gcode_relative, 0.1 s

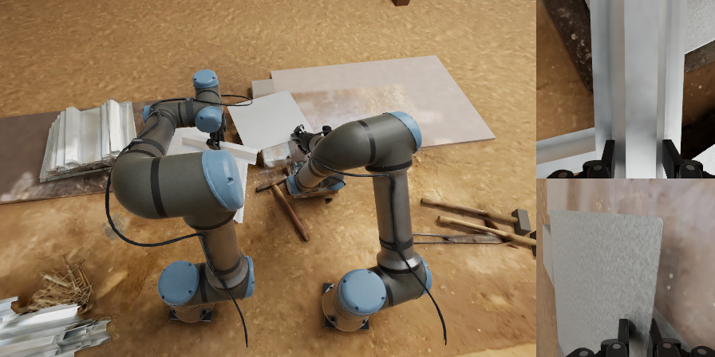R 684 -80 55, 69 45 -57, -48 -31 -82, 18. L 536 217 162, 0 0 -100, 97 -23 0, 42. Camera -198 -10 1074, 54 3 -84, 5 -100 0

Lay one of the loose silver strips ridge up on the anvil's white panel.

T1 G91 G1 X0.0 Y0.0 Z0.0 A0.0 B0.0 C0.0 S0.3
T2 G91 G1 X0.0 Y0.0 Z0.0 A0.0 B0.0 C0.0 S1.7
